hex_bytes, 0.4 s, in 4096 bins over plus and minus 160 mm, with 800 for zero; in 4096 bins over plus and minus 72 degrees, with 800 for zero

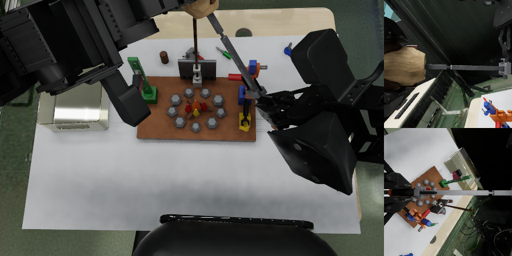R 94 524 191, -54 73 42, 67 7 73, 12. L -20 374 316, 78 25 57, -54 73 42, 75. Camera 821, -6 96 29, 100 6 0

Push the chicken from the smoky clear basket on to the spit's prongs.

800800800800800800FFF94D7F784E7FA7F0809AAC
